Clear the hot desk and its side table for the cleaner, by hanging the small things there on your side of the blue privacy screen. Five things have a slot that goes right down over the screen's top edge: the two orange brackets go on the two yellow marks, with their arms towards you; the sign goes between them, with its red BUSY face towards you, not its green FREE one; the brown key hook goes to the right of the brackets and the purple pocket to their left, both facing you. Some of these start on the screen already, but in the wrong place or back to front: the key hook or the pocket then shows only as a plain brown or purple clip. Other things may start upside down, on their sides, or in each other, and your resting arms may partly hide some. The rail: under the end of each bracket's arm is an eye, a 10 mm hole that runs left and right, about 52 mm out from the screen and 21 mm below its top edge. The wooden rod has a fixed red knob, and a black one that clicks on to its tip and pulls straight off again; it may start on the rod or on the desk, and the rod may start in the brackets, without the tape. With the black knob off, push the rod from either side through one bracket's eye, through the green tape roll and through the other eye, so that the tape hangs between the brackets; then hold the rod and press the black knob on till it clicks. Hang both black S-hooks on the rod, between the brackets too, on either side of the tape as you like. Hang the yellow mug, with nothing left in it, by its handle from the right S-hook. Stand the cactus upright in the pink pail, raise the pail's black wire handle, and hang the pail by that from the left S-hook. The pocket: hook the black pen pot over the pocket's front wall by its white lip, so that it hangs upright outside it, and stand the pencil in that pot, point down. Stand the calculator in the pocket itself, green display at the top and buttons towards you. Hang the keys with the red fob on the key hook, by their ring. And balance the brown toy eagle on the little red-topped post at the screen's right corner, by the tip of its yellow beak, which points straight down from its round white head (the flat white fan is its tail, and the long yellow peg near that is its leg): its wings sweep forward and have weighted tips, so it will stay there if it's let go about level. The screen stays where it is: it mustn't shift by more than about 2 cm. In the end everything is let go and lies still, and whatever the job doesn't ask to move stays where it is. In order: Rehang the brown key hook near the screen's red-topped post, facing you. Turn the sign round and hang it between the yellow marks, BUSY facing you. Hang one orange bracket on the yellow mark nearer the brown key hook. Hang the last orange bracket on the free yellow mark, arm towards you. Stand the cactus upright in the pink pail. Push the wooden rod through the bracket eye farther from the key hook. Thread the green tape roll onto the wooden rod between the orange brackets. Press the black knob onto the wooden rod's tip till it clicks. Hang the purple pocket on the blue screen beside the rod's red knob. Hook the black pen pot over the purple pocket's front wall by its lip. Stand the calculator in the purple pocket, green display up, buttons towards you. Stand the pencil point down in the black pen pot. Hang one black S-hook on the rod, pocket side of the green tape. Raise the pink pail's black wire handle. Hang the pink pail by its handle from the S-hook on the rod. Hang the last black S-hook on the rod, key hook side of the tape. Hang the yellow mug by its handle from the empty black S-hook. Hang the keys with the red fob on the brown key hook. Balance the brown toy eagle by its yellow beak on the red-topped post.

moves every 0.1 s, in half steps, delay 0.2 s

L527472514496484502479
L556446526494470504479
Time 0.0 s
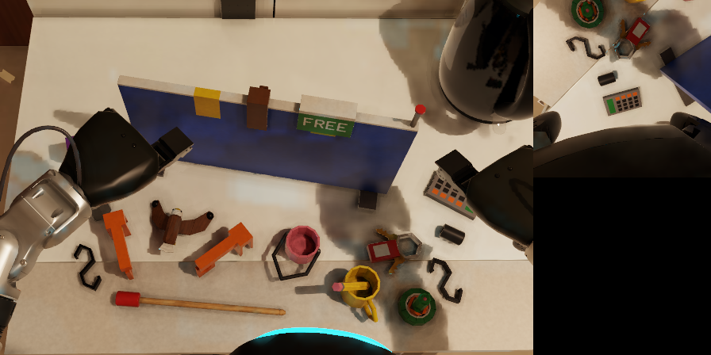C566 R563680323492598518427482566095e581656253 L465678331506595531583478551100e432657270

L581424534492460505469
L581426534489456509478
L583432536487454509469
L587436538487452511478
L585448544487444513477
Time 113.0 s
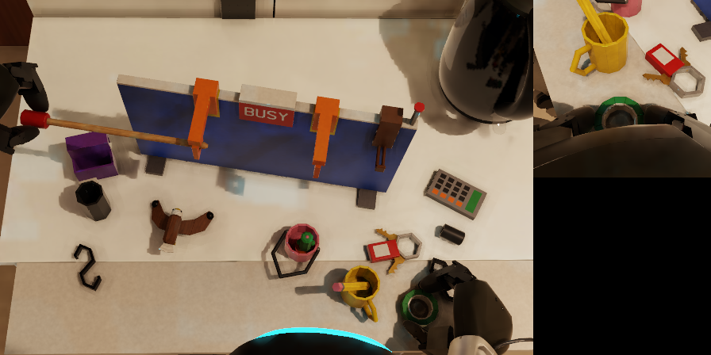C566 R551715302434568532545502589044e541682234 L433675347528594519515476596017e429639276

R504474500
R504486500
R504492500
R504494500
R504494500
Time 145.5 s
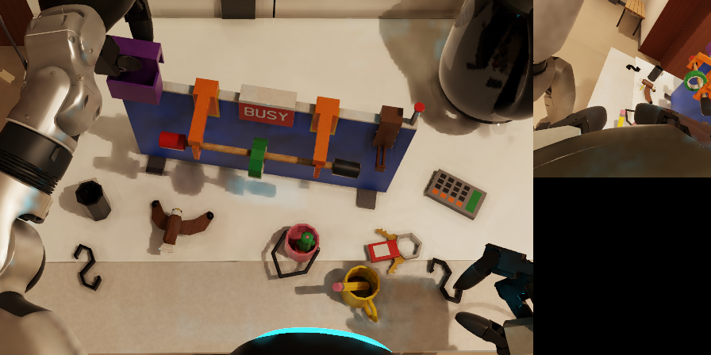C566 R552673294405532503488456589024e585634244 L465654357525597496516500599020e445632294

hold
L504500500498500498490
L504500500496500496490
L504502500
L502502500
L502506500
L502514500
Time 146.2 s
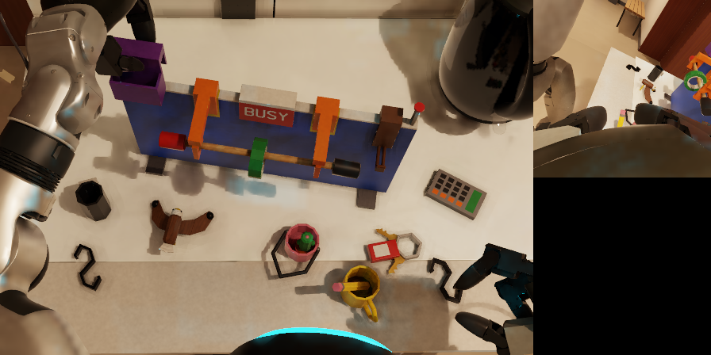C566 R552673294405532503488456589025e585634244 L466655357527596494516502599020e445632294

L500520500
L502522500
L504520500
L504520500
L504520500
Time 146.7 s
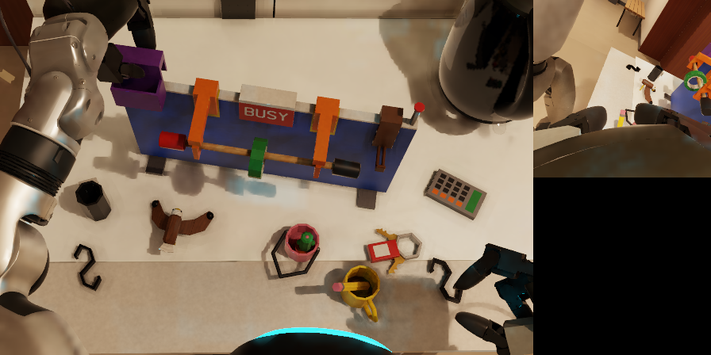C566 R552673294405532503488456589025e585634244 L465659357527596494515502599020e445634294

L502520500
L502520500
L502520500
L502512500
L504510500
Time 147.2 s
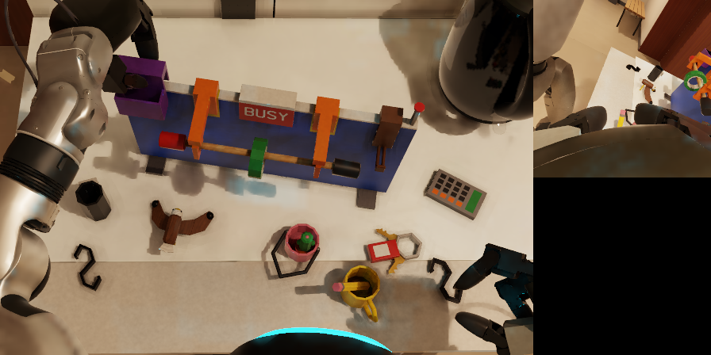C566 R552673294405532503488456589025e585634244 L465665357527596494515502599020e444636294

L504510500
L502512500
L502512500
L502514500
L502514500
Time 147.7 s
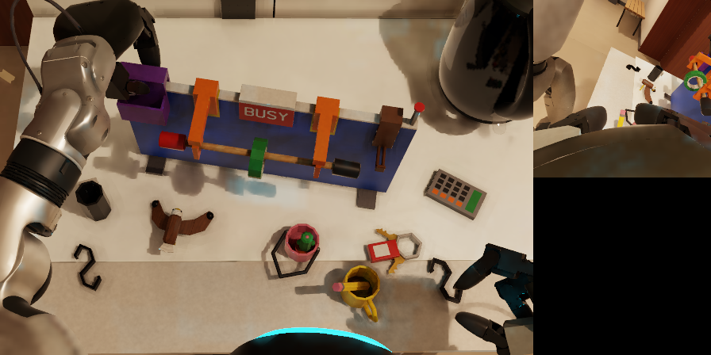C566 R552673294405532503488456589025e585634244 L466667357527596494516502599020e444638294

L500506500
hold
hold
hold
hold
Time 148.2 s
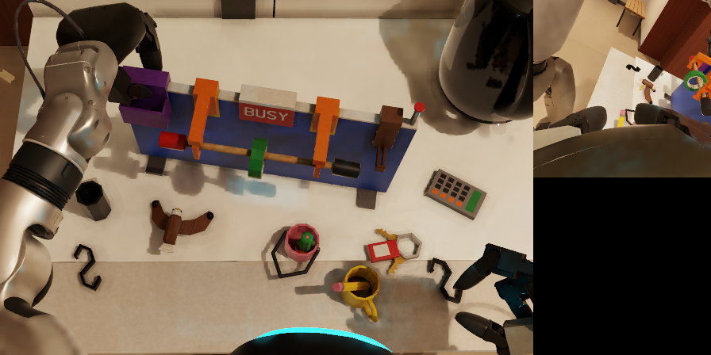C566 R552673294405532503488456589025e585634244 L466669357527596494516502599020e444639294

L500500500500500500519
L500500500500500500519
L500502500500500500511
L500502500500500500509
L500500500500500500507
L500500500500500500506
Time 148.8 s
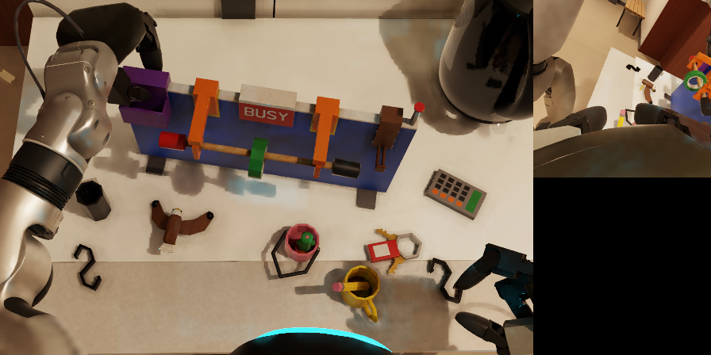C566 R552673294405532503488456589025e585634244 L466669357527596494516502599026e444639294

L500500500500500500506
L500500500500500500505
L498486500500500500505
L496470500500500500505
L492458501
L486452501500498500500
L469456482500484502496
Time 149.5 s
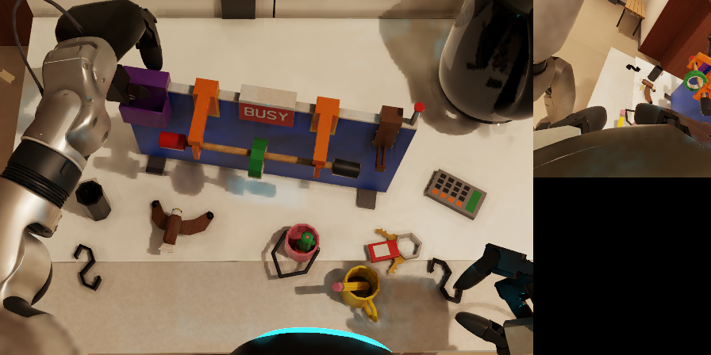C566 R552673294405532503488456589025e585634244 L466665357527596494516501599027e443637293

L453462461500470502500
L467474464500476500500
L484500469498486498500
L482518471498488498500
L476524472500488500500
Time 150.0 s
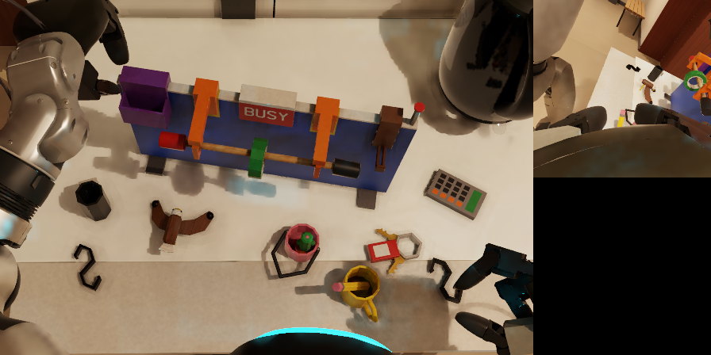C566 R552673294405532503488456589025e585634244 L459658353527596498504501600027e439634289

L482520477502492500500
L487516481502494500495
L487518481502492500495
L485518483502492500495
L485520483502492500500
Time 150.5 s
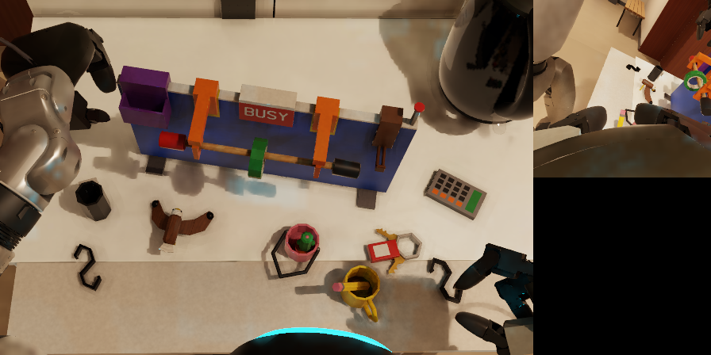C566 R552673294405532503488456589025e585634244 L455664346527596499496502600026e434636284

L483520483502494500500
L485520483502494500500
L481528481502492502500
L478536478502490502500
L474550472502486502500
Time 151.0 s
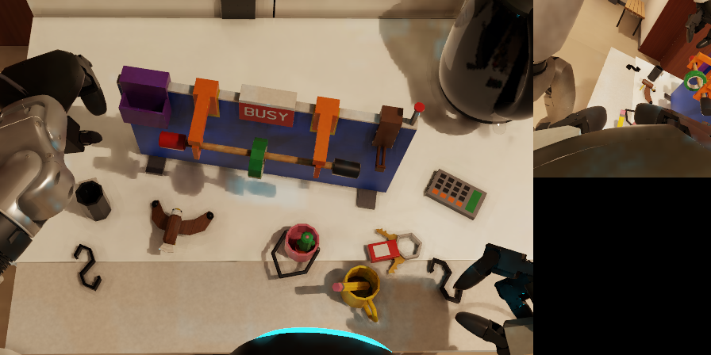C566 R552673294405532503488456589025e585634244 L451670342527596500492503600023e431638280

L474556470504486500500
L474562470504486500500
L481538481504490502500
L485536487504490502500
L489544489504490500500
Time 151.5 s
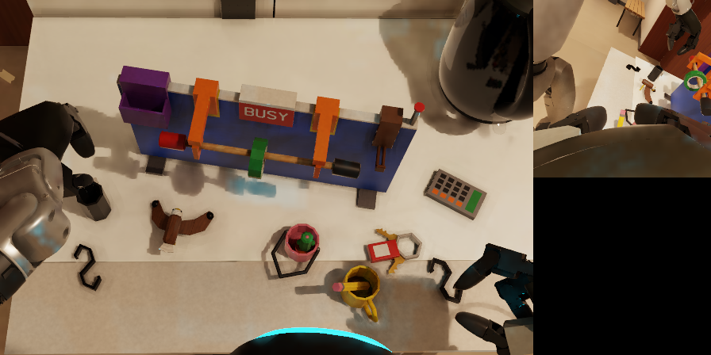C566 R552673294405532503488456589025e585634244 L446684335527596502482503598023e429643275

L489554483502488500500
L487542489502490502500
L487532491502492502500
L487524493500494502500
L492520495500494502500
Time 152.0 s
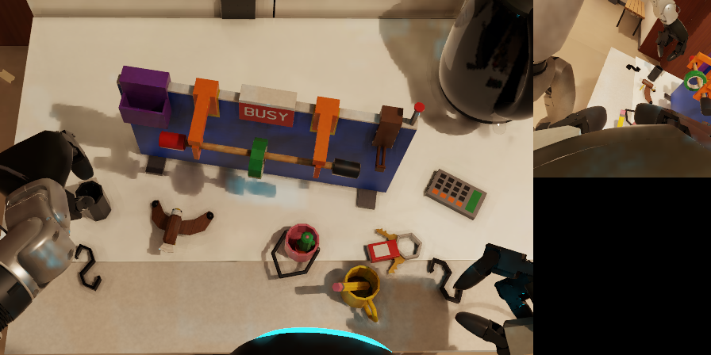C566 R552673294405532503488456589025e585634244 L445693332527596505476501597023e429648273

L496518496
L494520496500494502500
L492520495500494502500
L492520495
L492518497500496504500
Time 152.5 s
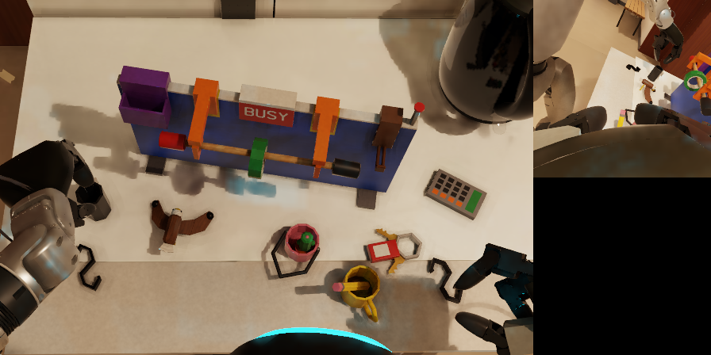C566 R552673294405532503488456589025e585634244 L445697332527596507473501596023e430651272

L494514498
L494510496
L492506495
L494506494
L494506494
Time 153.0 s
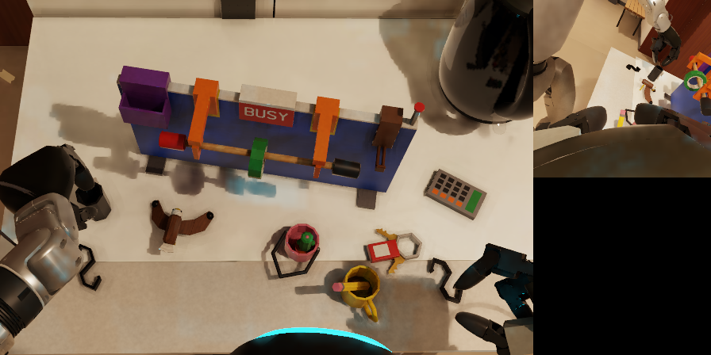C566 R552673294405532503488456589025e585634244 L445699332527596508471500596023e430653272

L494506494
L496504496
hold
hold
hold
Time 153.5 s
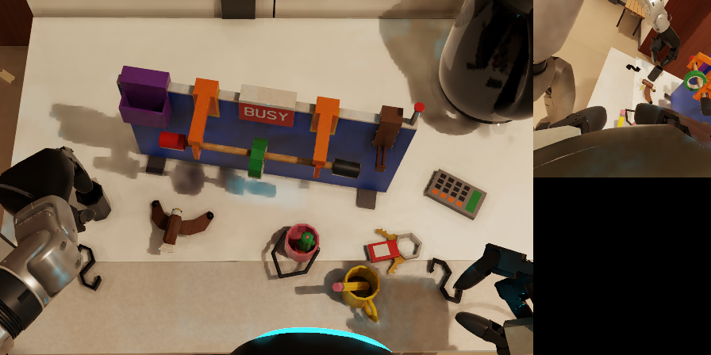C566 R552673294405532503488456589025e585634244 L444700331526596508471500596023e430653272

hold
L500514502
L502530502
L502536502
L502534502
L502520502500500500478
L500510502500500500478
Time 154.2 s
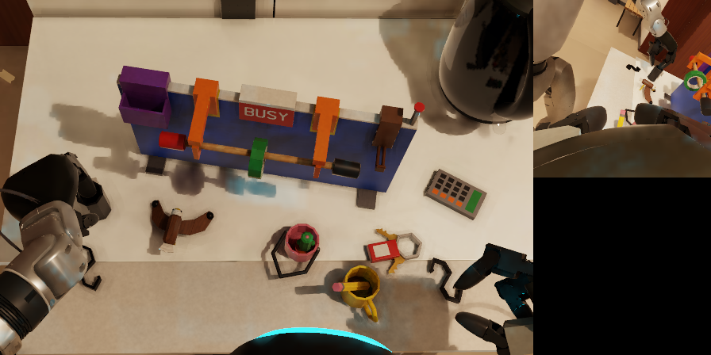C566 R552673294405532503488456589025e585634244 L444705332525596507471500596023e431655272

L502506498498500500487
L504502500
L504502500
L504502500
L506470498500508498500
L506438498500514498500
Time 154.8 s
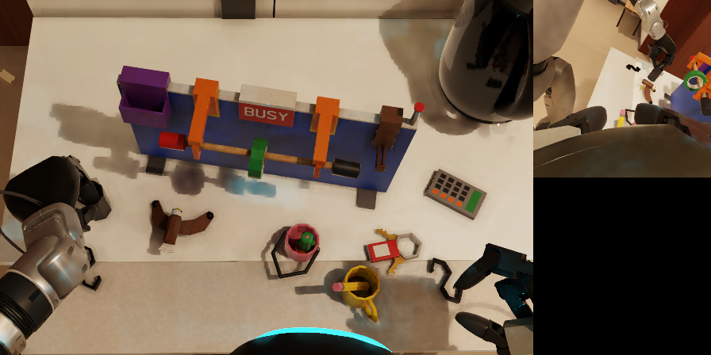C566 R552673294405532503488456589025e585634244 L444706332525597508471500596002e431654272

L516396503500526498500
L523372508500532496500
L529358512502536498500
L541360513502538496500
L545394513500532496500
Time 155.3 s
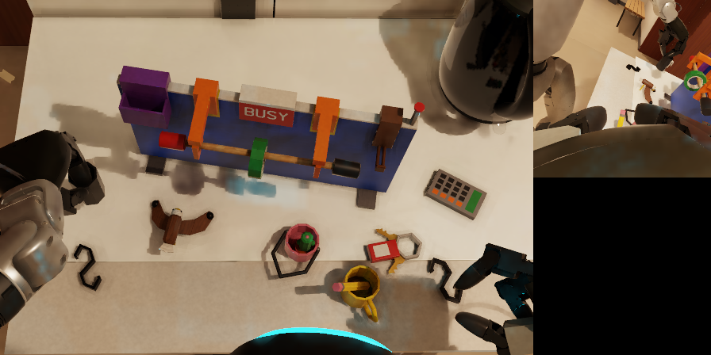C566 R552673294405532503488456589025e585634244 L445685333524597502488501599002e428644272

L535424513500524498500
L523454514502518500500
L517468515500514500500
L515478515502512500500
L517482517502510500500
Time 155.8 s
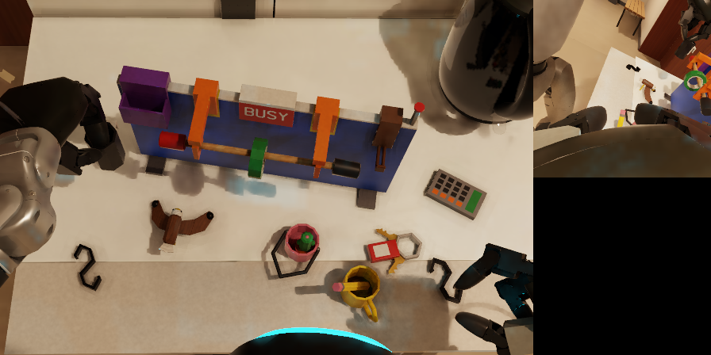C566 R552673294405532503488456589025e585634244 L454669336527596497508501600002e428636275

L513488513502508502500
L511488513502506500500
L509490511502506500500
L509490513504506500500
L507490510
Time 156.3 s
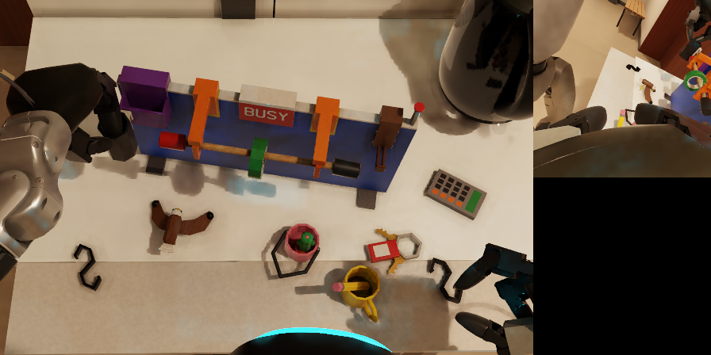C566 R552673294405532503488456589025e585634244 L457668338526596495515502599002e430637277

L503490508
L500490506
L500490506
L500490504
L502490504
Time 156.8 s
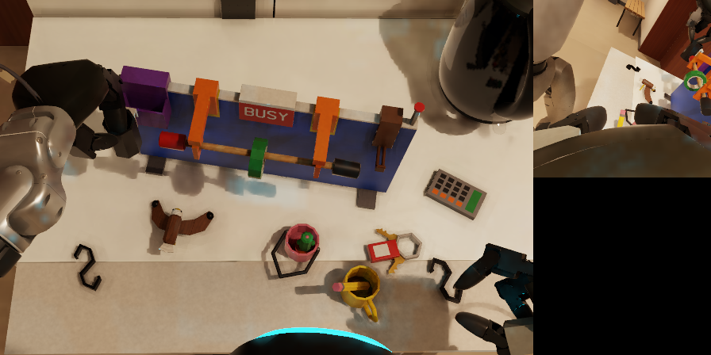C566 R552673294405532503488456589025e585634244 L458668339525597495516501599002e430637278

L502492504
L500492504
L500494502
L500496502
hold
hold
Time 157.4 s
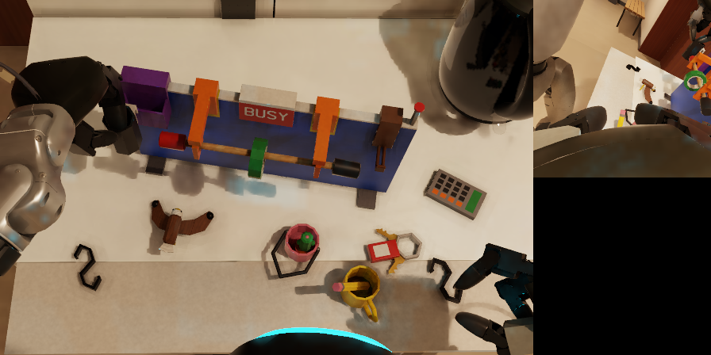C566 R552673294405532503488456589025e585634244 L458667339526597496516500599002e430637278

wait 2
L498496500500494500500
L496494500500488502500
L498496502500488502500
hold
L506506504
L513508507
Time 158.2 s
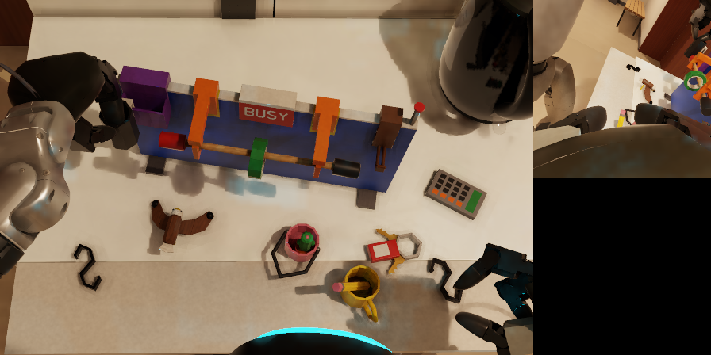C566 R552673294405532503488456589025e585634244 L457665340526597498511499599002e431637279

L515514509
L507516508
L502520502
L500520500
L500518500
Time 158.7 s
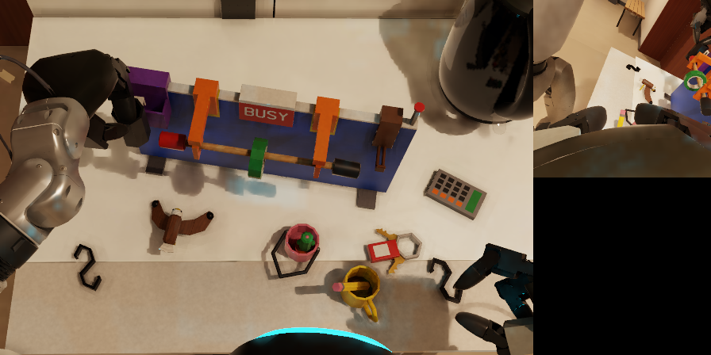C566 R552673294405532503488456589025e585634244 L460667341526597497511500599002e432638281

L498520500
L498522498
L498520498
L500514498
L500508498
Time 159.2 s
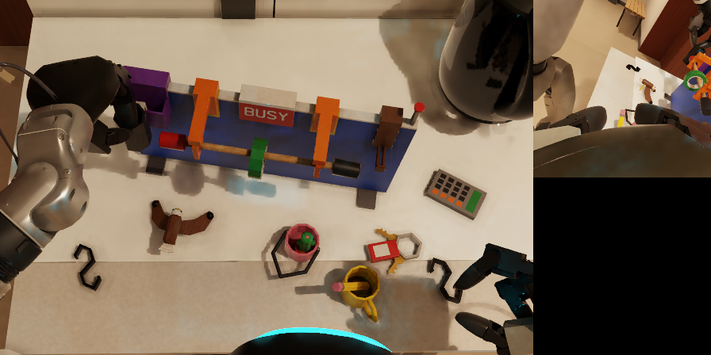C566 R552673294405532503488456589025e585634244 L460670341526597498510500599002e432640281

L500508498
L500508498
L500506498
L500506498
L500504500
hold
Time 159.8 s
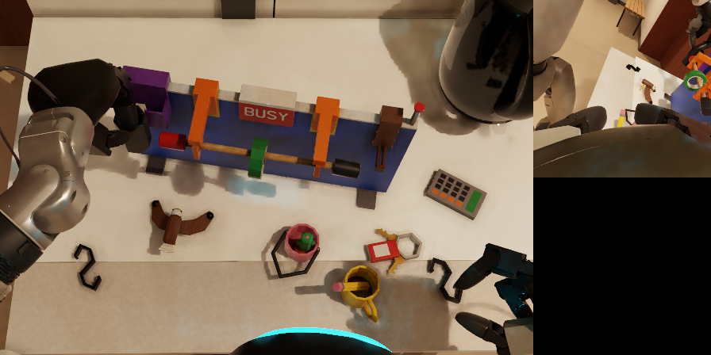C566 R552673294405532503488456589025e585634244 L460671341525597498510499599002e432640281

hold
hold
hold
L500500500500500500518
L500500500500500500518
L500498500500500500513
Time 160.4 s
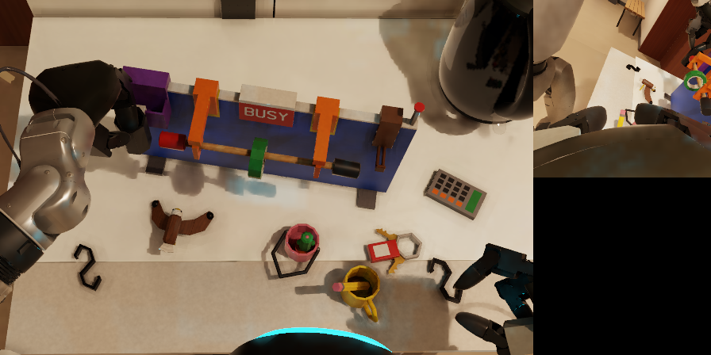C566 R552673294405532503488456589025e585634244 L460671341525597498510500599002e432640281

L500500500500500500509
L500500500500500500507
L500500500500500500506
L500500500500500500506
L500500500500500500505
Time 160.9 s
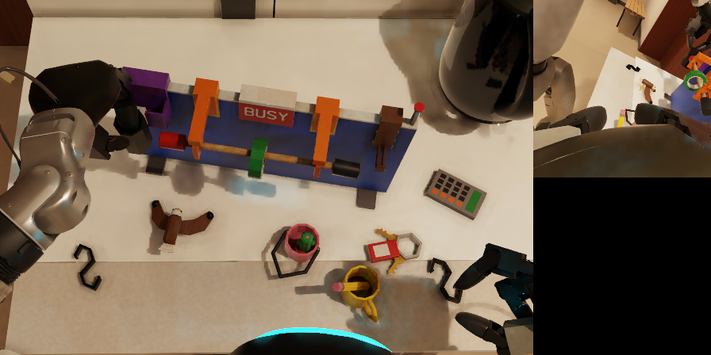C566 R552673294405532503488456589025e585635244 L460671341525597498510500599010e432640281

R514528527489516487513 L498478500500500500505
R528556552476532476513 L494458500500500500505
R542574575468542470521 L489448487503506488507
R544576583468542470518 L488448471504510476507
R549576591468542470523 L494460450507516463510
R555578594466544468519 L513466439513522455509
R558580606463548467517 L521484430513522453511
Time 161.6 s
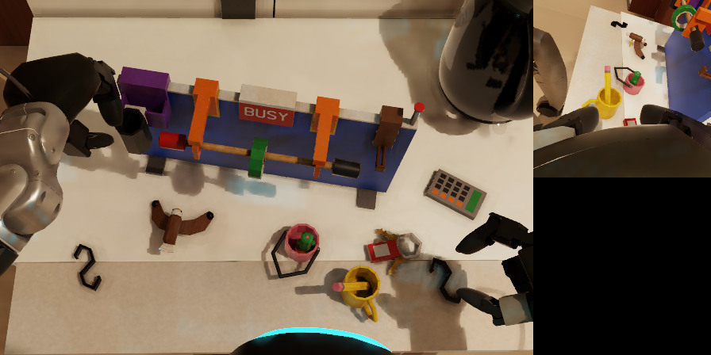C566 R558685307414549517503472596040e585640248 L457664338531595497512499599012e429635276

R563586616461550463513 L531482432516522451510
R560586610461552459510 L538490423522524446512
R552584600461550459508 L542498417524524440510
R540572573465544462506 L554502416527528428508
R538554555469540464506 L544524413522522422507
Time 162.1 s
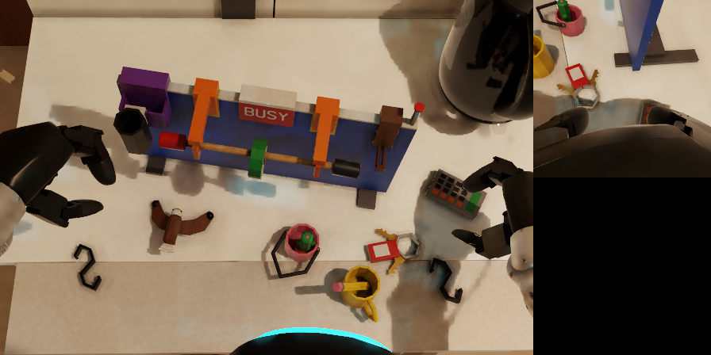C566 R566703332435571526532494595053e578654265 L457667320555583496525488596020e426625260

R524530528482524475505 L524542420511520439506
R529510510491512483505 L519536434508520451506
R518494505499502490505 L507520463504512474505
R499490508502496494505 L501512480499506490505
R493488513504496496505 L497506492496500500505
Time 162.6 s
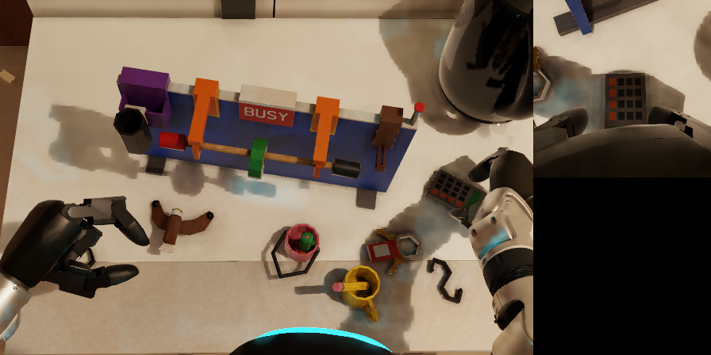C566 R571713339453585525551503586054e565658280 L466672305587548494528460587022e424633258

R493488513504496496505 L496506496496498498505
R497490510 L496506496496498498505
R498494506 L496504498496496498505
R500496502 L498504496496498500505
L500502498496498500505
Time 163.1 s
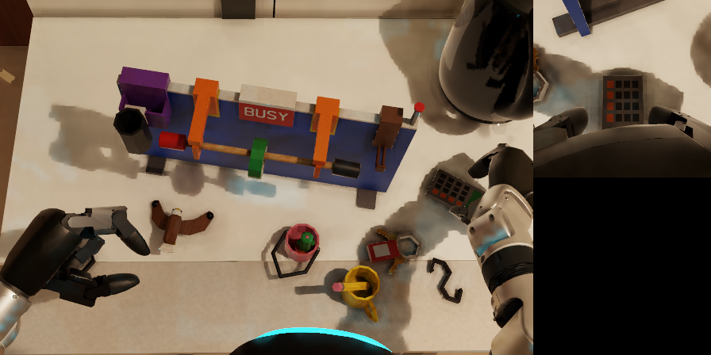C566 R570712340455586525550502586055e564658280 L466673304588547492529459586023e424636257

L498502500498498500505
L498500502500498498505
L498500502500498498505
L498500502500500500505
hold
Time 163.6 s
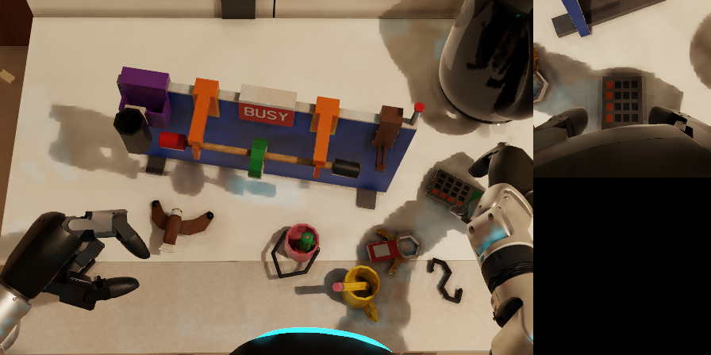C566 R570711341455586525550501586055e564658280 L466673303588547492529461587023e424636257

hold
hold
hold
R494518504
R489532509498498502500
R494538506498500500496
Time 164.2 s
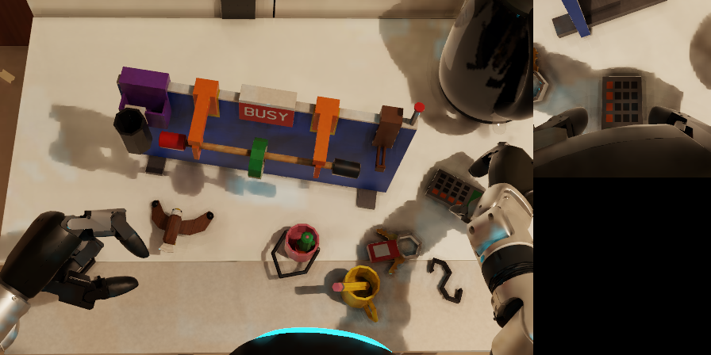C566 R570712341454585525550501587055e562658281 L466673303588547492529461587023e424636257

R504532504
R502522500500500498476
R514510497500500496477
R508506495498498498483
R500506496498498498492
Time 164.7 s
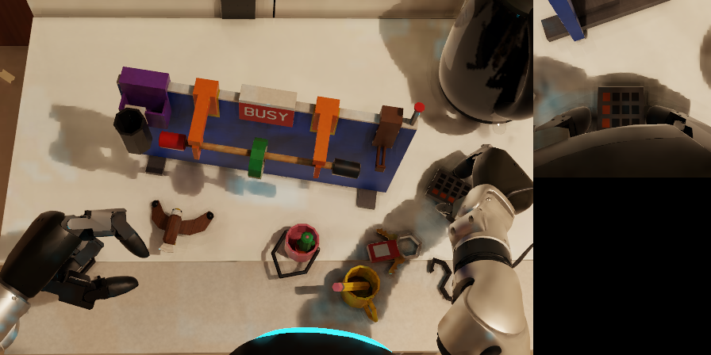C566 R568717343454585526550501586043e553660285 L466673303588547492529461587023e424636257

R500504496498498498492
R500504498498500498492
R497484490498494498490
R495462484498488500490
R480446467498474502490
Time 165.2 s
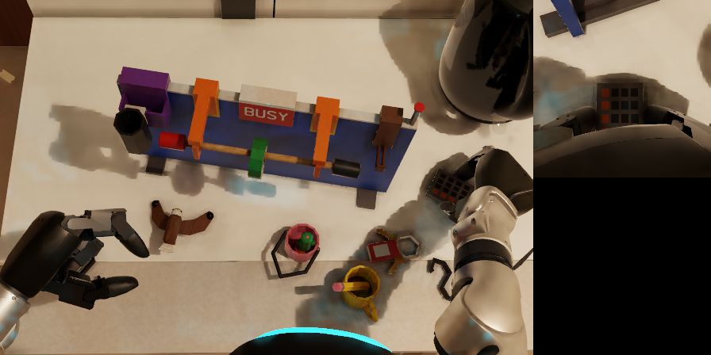C566 R569717342455585526550500587043e554660285 L466673303588547492529461587023e424636257

R432444469499458508490
R436438453500454506490
R426436443500452506490
R404436429501446508490
R390434422503442508490
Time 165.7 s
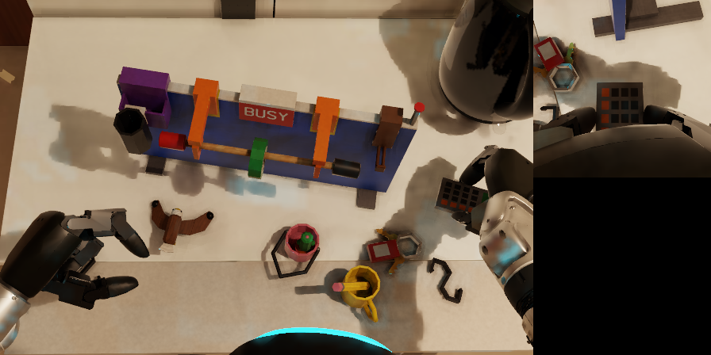C566 R565704333452587512526501597043e574653274 L466673303588547492529461587023e424636257

R379440417502440506490
R376446419502442506490
R374458425502444504490
R383462433506448502490
R379474437506446502490
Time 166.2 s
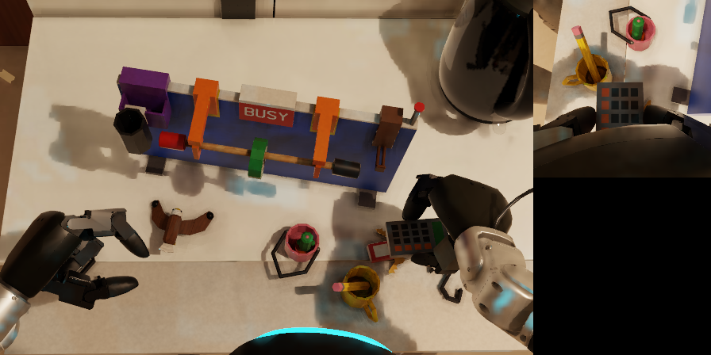C566 R542693315449585489484503599043e579646269 L466673303588547492529461587023e424636257

R379482439504446502490
R378496447504444500490
R382508453504444500490
R381530463506440500490
R382546473506436500490
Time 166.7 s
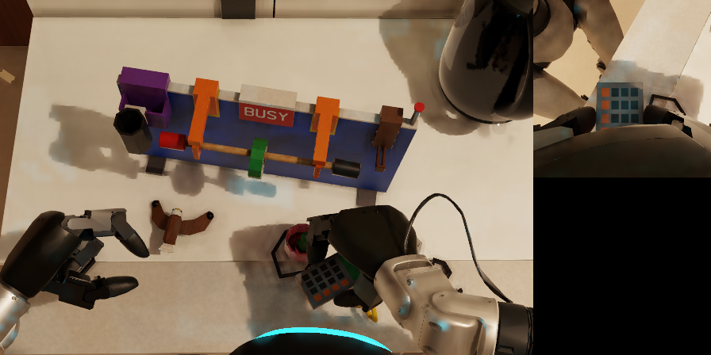C566 R517691303456585471447502585043e573648276 L466673303588547492529461587023e424636257

R399562491504436500490
R410568505504434502490
R441566520504442502490
R458562527502448504490
R478552532502458502490
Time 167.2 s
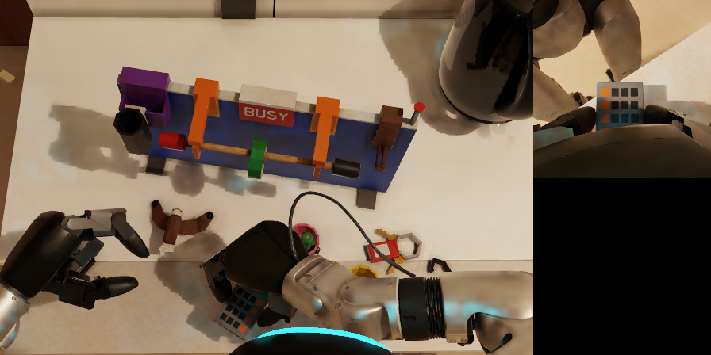C566 R493705299478586454411501545043e555654288 L466673303588547492529461587023e424636257

R486544533502464504490
R494524521500478504490
R497506512498492506490
R494494502498500506490
R488492499498502506490
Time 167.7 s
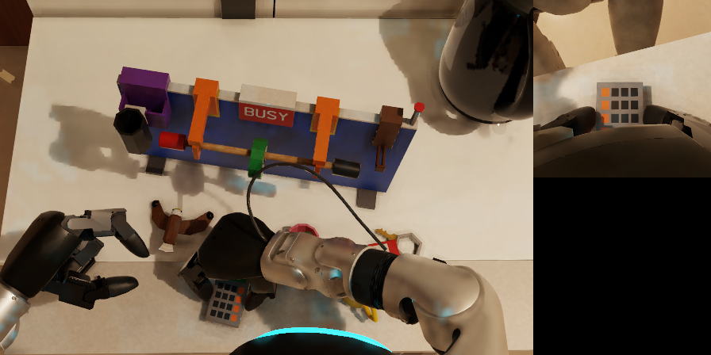C566 R491715305490587452403502524043e545657289 L466673303588547492529461587023e424636257

R488492499498502506490
R488492499498502506490
R488492499498500506490
R492494499
R496496498
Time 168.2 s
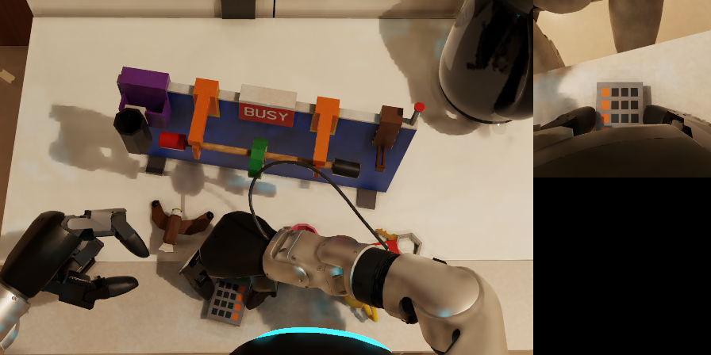C566 R491714305488587452403500524043e545657289 L466673303588547492529461587023e424636257

hold
hold
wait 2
R502498498497500508490
R502494494495500516490
R502502496495500514490
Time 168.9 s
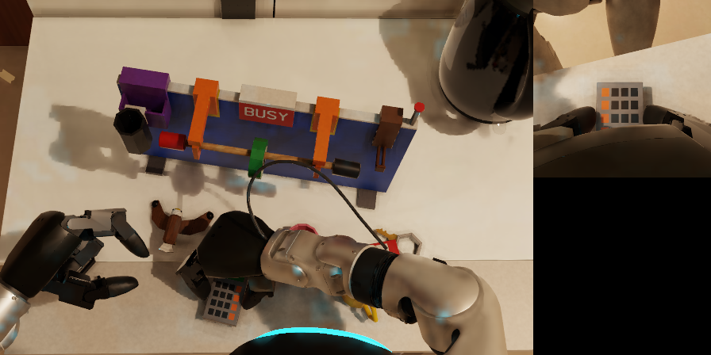C566 R490714305487586451403498523042e545658289 L466673303588547492529461587023e424636257

R502512500498502506490
R502516504
R502512502
R504512502
R504512500
